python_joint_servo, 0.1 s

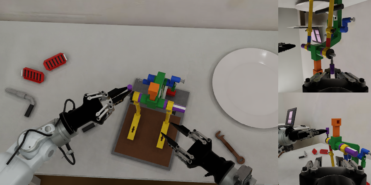R joints -20 16 -65 117 50 26 7, 406 -59 222, 61 78 -17, 79 -62 -1, 39. L joints 53 -46 5 -92 135 25 -32, 493 62 272, 53 -83 17, 84 54 -1, 12. Camera 113 -1 1092, 42 3 -91, 8 -100 0
right.servo_j([-0.346, 0.280, -1.131, 2.041, 0.865, 0.462, 0.121])
right.gripper.move(0.039)
left.servo_j([0.919, -0.800, 0.088, -1.597, 2.354, 0.445, -0.564])
left.gripper.move(0.012)

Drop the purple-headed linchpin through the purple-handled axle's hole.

right.gripper.move(0.040)
left.servo_j([0.933, -0.818, 0.061, -1.580, 2.335, 0.446, -0.598])
left.gripper.move(0.000)
